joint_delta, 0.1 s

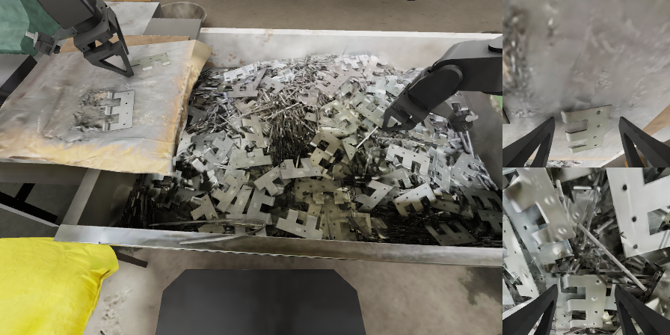R joints -84 52 113 -83 102 -10 -51, 596 -324 90, 18 4 -98, -72 69 -10, 60. L joints 94 -45 -107 65 -101 47 54, 659 294 208, 16 -20 -97, 93 37 8, 67. Torso joints 187. Base. Camera 219 23 503, 51 0 -86, 0 -100 0

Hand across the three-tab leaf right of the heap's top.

R509494500511503500509499 L519499497500533514530509 B500500500
